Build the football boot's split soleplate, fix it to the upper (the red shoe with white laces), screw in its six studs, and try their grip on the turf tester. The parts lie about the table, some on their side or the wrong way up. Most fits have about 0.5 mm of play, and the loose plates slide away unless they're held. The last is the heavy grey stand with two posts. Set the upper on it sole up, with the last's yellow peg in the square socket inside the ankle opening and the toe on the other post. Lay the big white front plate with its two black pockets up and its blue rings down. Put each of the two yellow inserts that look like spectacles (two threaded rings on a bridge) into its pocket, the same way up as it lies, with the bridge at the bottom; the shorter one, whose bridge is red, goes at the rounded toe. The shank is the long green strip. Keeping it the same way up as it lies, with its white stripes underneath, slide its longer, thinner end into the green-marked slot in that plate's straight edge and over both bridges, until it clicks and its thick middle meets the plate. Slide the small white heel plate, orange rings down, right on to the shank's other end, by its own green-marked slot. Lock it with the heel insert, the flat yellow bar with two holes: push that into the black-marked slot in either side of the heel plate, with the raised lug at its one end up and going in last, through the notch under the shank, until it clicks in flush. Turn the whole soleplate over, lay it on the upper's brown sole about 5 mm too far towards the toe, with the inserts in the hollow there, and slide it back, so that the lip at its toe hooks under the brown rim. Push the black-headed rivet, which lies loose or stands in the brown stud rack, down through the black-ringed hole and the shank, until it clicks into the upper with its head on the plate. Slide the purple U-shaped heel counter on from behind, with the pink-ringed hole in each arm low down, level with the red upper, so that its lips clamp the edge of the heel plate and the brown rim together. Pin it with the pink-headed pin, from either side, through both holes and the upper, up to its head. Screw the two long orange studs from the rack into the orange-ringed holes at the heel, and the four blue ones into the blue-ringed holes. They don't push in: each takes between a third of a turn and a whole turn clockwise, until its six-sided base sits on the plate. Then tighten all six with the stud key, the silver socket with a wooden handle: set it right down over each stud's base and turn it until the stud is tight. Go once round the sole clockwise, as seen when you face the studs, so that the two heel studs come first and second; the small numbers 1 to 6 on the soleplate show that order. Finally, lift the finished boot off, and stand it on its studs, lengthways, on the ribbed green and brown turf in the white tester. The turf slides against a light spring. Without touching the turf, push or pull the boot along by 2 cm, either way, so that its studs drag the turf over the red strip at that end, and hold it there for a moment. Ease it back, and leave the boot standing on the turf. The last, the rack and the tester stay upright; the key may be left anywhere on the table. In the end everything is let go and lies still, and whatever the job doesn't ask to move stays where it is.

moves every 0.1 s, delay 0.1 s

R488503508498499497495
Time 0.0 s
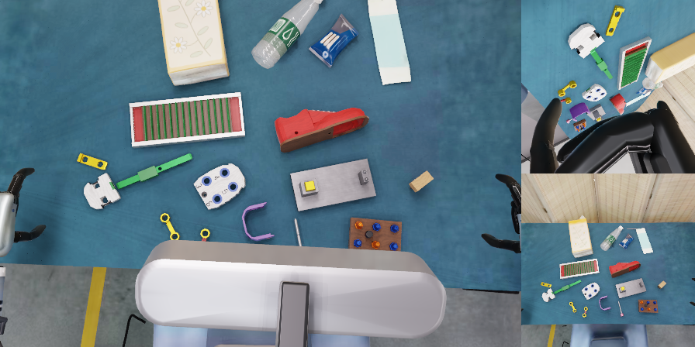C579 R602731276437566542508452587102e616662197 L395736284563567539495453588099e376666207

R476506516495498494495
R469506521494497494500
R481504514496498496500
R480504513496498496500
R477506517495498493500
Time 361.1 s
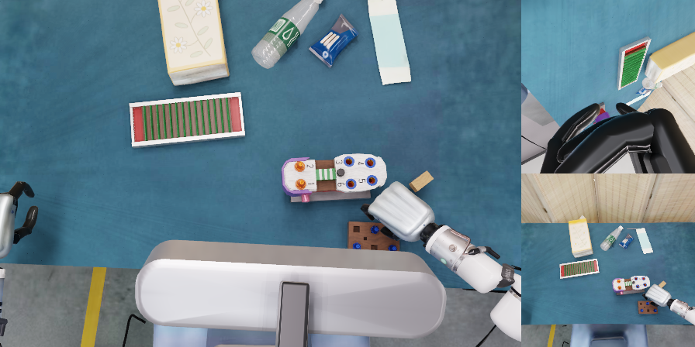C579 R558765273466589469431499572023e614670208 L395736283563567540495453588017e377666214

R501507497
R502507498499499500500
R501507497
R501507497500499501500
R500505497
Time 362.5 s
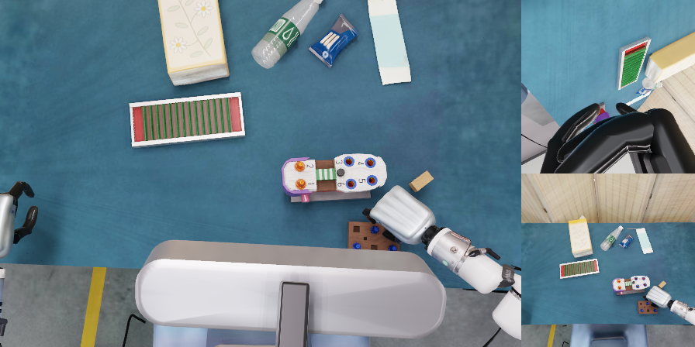C579 R560770272467588467430500571023e613673210 L395736283563567540495453588017e377666214

R498510497
R499506498
R500506499
R499506499
R499507499
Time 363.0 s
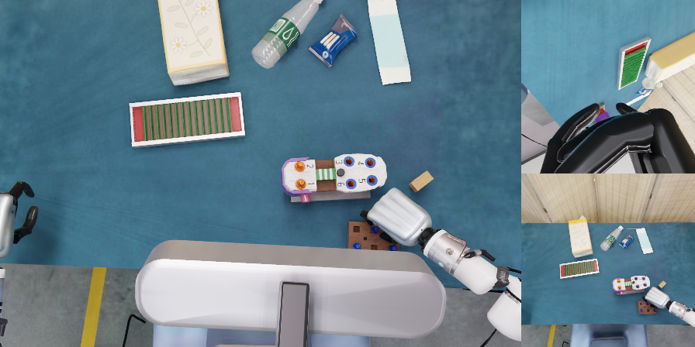C579 R559774271466588467430500571023e612676210 L395736283563567540495453588017e377666214

R499506499
R500504499500499499488
R499502499500499500488
R500501500500500500481
R500501500500500500486
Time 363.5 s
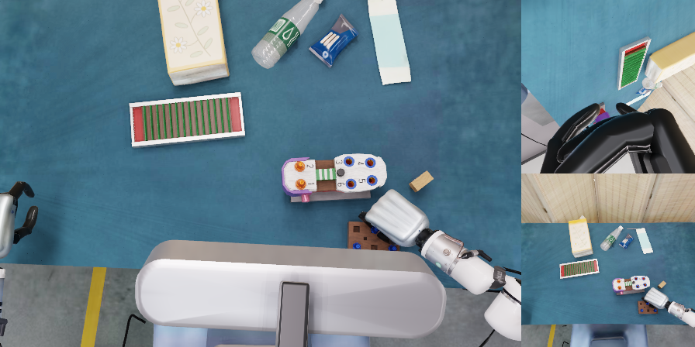C579 R559776271467588467429500571017e612678210 L395736283563567540495453588017e377666214

R500501500500500500492
R500501500500500500492
R500501500500500500492
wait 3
R500494499
R500488499
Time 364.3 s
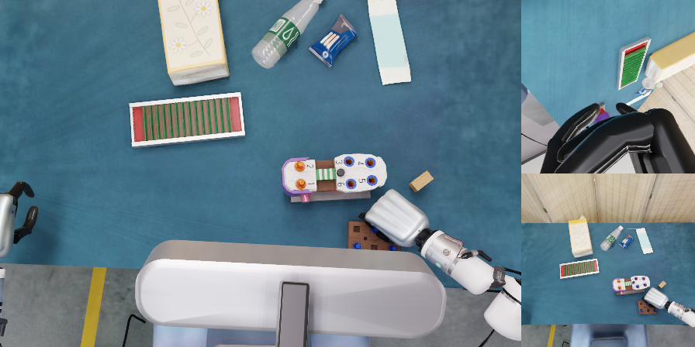C579 R559776271467588467429500571012e612677210 L395736283563567540495453588017e377666214

R501481501
R503478502
R500465507
R498453511
R496447515
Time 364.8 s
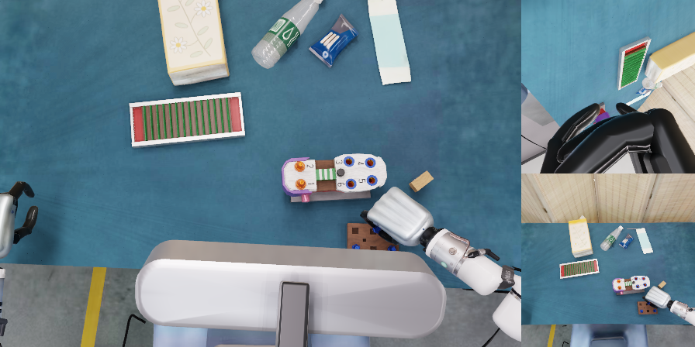C579 R558767270467588466429500570012e614670209 L395736283563567540495453588017e377666214

R497449515
R492455523
R487460531
R484476534
R484490534
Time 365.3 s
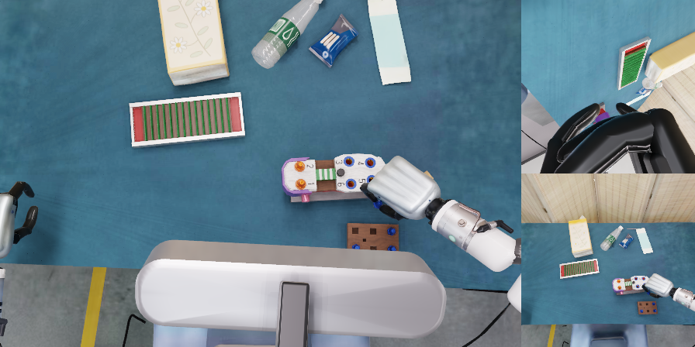C579 R553742282467588466429500571012e613652214 L395736283563567540495453588017e377666214

R484497531
R483501529501501500492
R485505526
R487506521e487505522
R489504517e488502520
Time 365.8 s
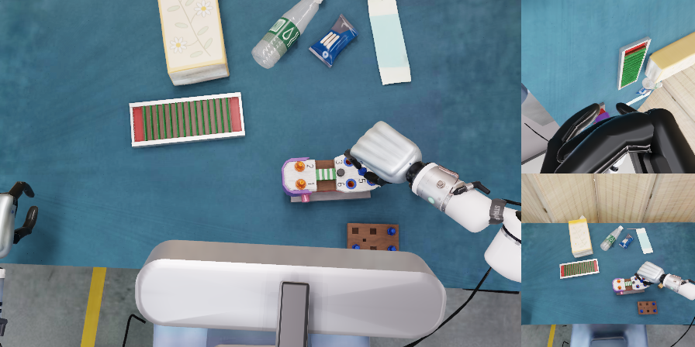C579 R547742297467589468430500571012e608654226 L395736283563567540495453588017e377666214

R491501511
R495504507
R497507504
R497508503
R496506503
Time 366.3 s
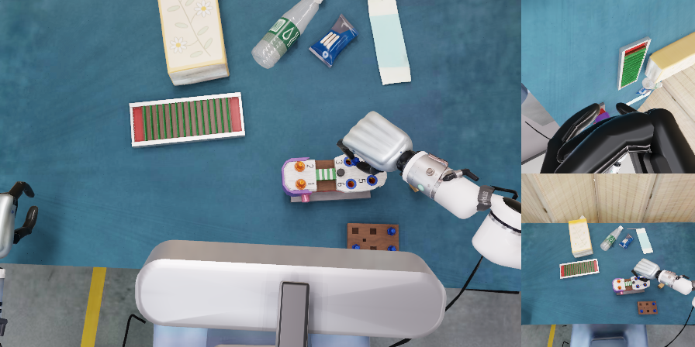C579 R544745302467589468430500572012e605656231 L395736283563567540495453588017e377666214

R497505503
R497505503
R497506503
R498504502
hold
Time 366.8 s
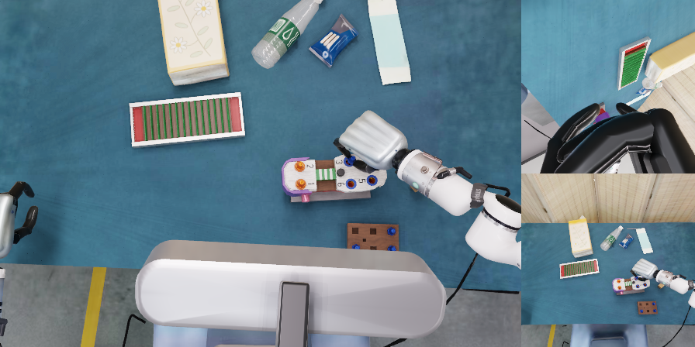C579 R543749303467589468430500572012e604659233 L395736283563567540495453588017e377666214

hold
R498498500
R498498500
hold
hold
hold
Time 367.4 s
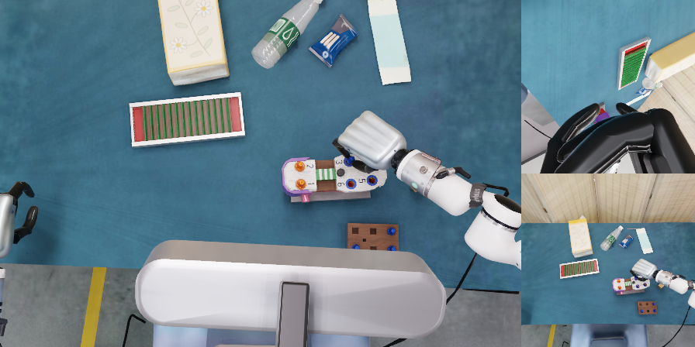C579 R543749303467589468430500571012e603659234 L395736283563567540495453588017e377666214

Re493489509
Re485480517
Re479477521
Re476479522
R502497504e471479523
R502494508504498498492e467480524
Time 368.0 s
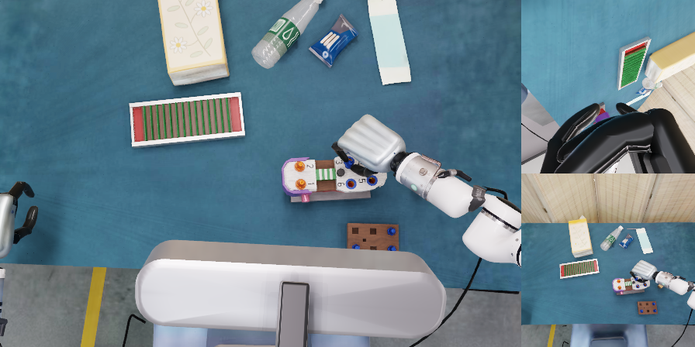C579 R543750301465587465431501573012e598653240 L395736283563567540495453588017e377666214

R504493511505499498492e463482524
R506494510504500498492e458484525
R506496508503501498492
R505496507503501498492
R506496507503501499492e475492514
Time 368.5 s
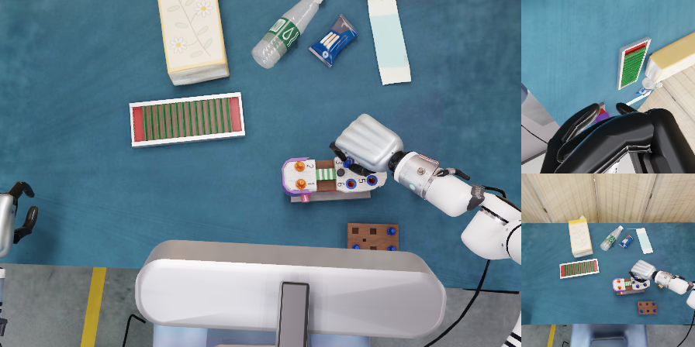C579 R541750302466587465430500571012e589649246 L395736283563567540495453588017e377666214

R507496507e475492514
R506495509503500498492
R507494510504500498492
R505495507
R505497504
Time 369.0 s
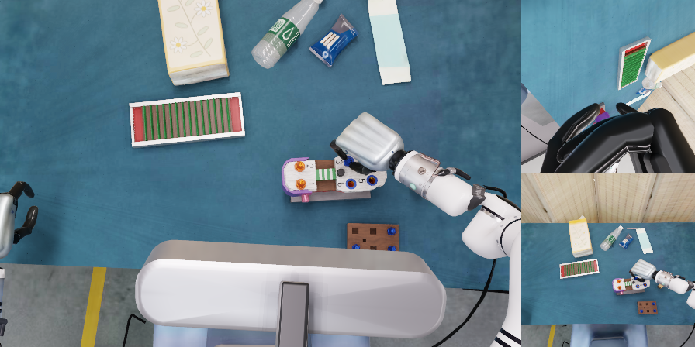C579 R542749303466588467430500571012e585648249 L395736283563567540495453588017e377666214

R503498502
R502499501
R501500501
hold
hold
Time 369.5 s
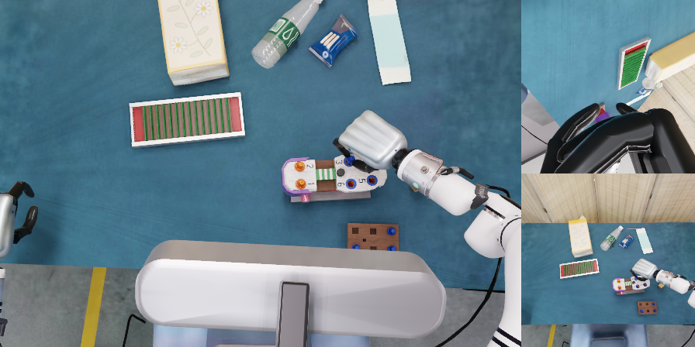C579 R543749303466589468430499571012e583647250 L395736283563567540495453588017e377666214

hold
hold
R500502500497500496492
R500504501495500492492
R500503502495500491492
R502503501494500491492
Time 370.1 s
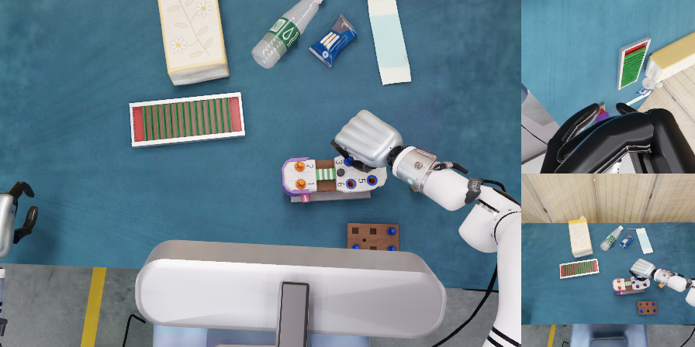C579 R543750303472589463430507571012e579644251 L395736283563567540495453588017e377666214

R502503501491500489492
R502502502489499486492
R501502501489498485492
R500502501490497486492
R500502502495497492492
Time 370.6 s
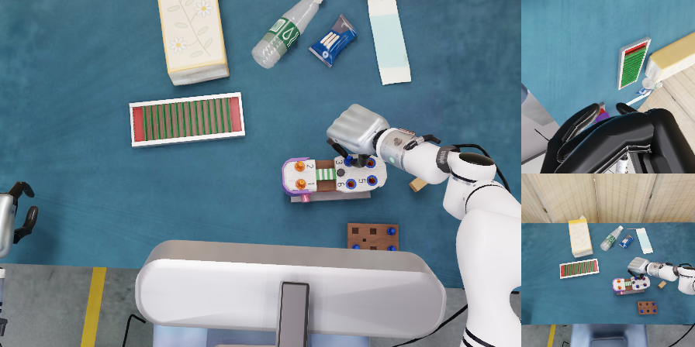C579 R543751304485585449434530569012e567638254 L395736283563567540495453588017e377666214

R500503502500497496492
R500502501
R498501501
R499500501505500506492
R500500500511500512492
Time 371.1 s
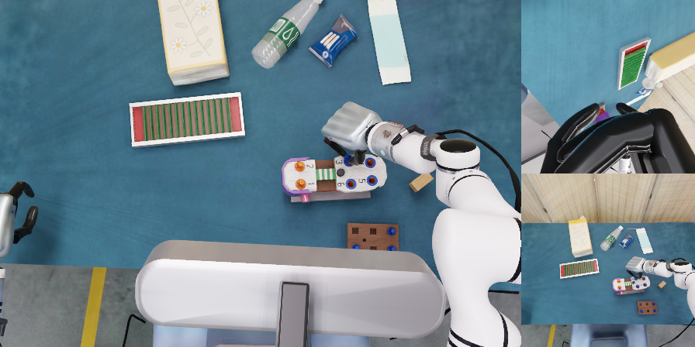C579 R542752305493584446434536565012e563639255 L395736283563567540495453588017e377666214

R501499497512503516492
R502499498512504516492
R502499497510503515492
R502500497509502513492
R501502497505501507492
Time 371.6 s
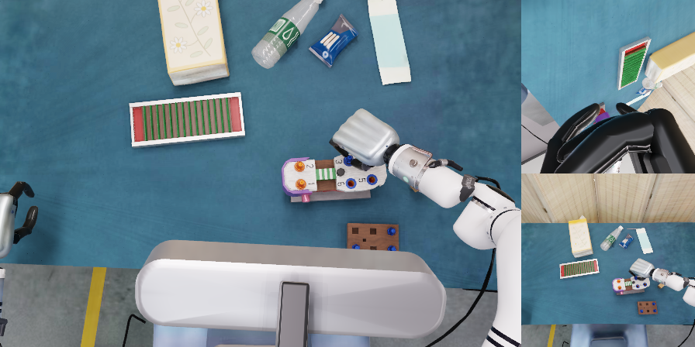C579 R543752304475590464430508571012e581645251 L395736283563567540495453588017e377666214

R501502498501501503493
hold
hold
hold
hold
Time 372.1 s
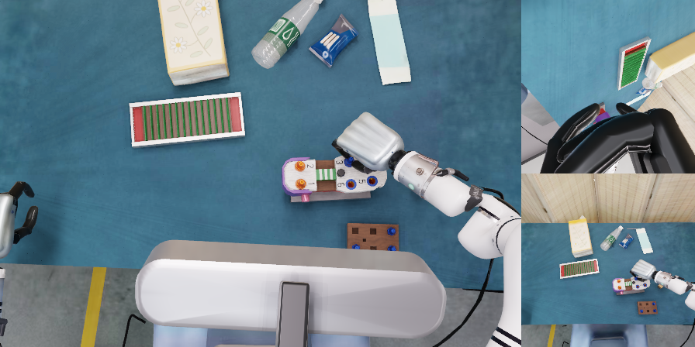C579 R543752304469590469430501571012e584649250 L395736283563567540495453588017e377666214

R500500500500500500514
R500500500500500500507
hold
hold
hold
hold
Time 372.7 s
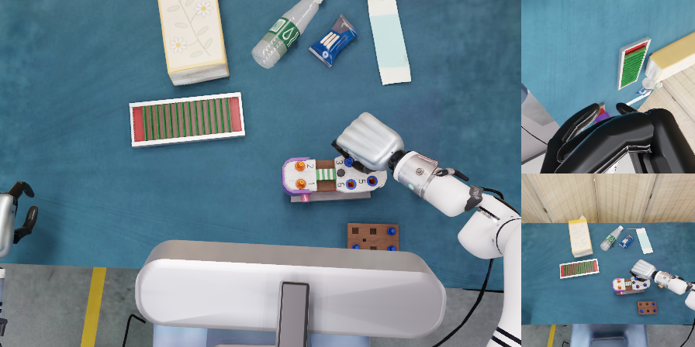C579 R543752304469590469430501571013e584649250 L395736283563567540495453588017e377666214

R500500500500500500515
R500500500500500500515
R500500500500500500510
R500500500500500500505
hold
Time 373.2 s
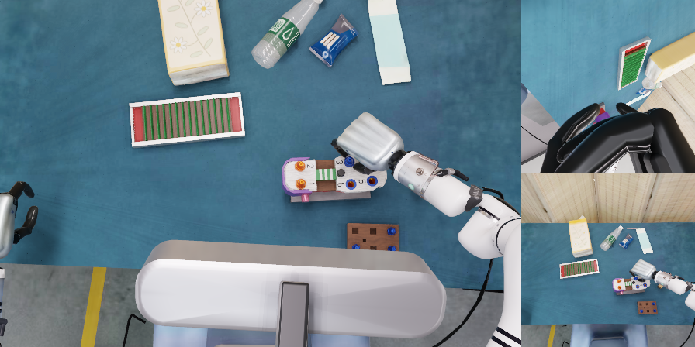C579 R543752304469590469430501571022e584649250 L395736283563567540495453588017e377666214

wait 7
R500502499499500501500
R501504498498500503500
R501505498498500502484
R501505499499500500484
R500503500500500500493
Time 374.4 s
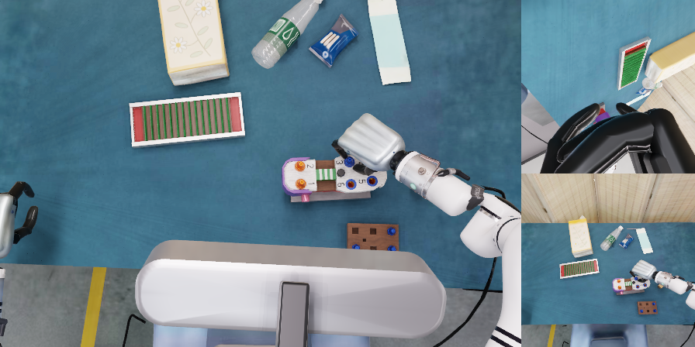C579 R543753303466588467430500572017e585651250 L395736283563567540495453588017e377666214

hold
R500502499500508499500
R500502499500516499500
R501501498498521501500
R501501498498521501500
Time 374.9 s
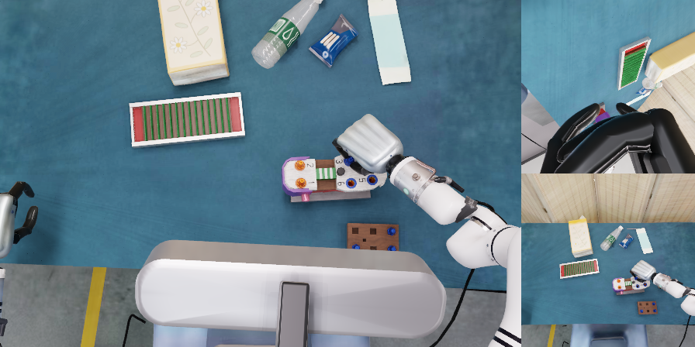C579 R543754304465589472437499578013e586650249 L395736283563567540495453588017e377666214

R502501498498521501500
R501501499499521501500
R501501499499521501500
R500501499499521501500
R500501500500521500500
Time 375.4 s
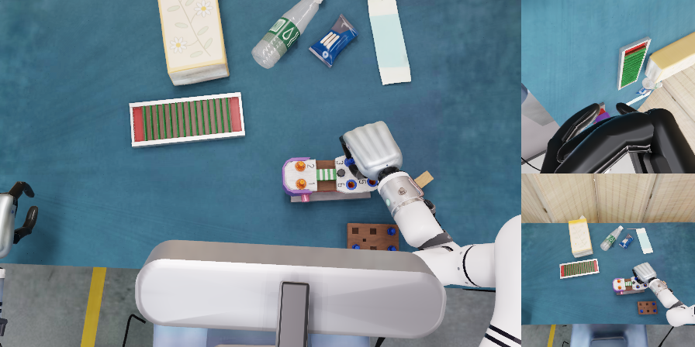C579 R543754303455589487472500596013e581651252 L395736283563567540495453588017e377666214

R500501500500520500500
R501501499500520500500
R501501499499520500500
R501501499499520500500
R500501499500520500500
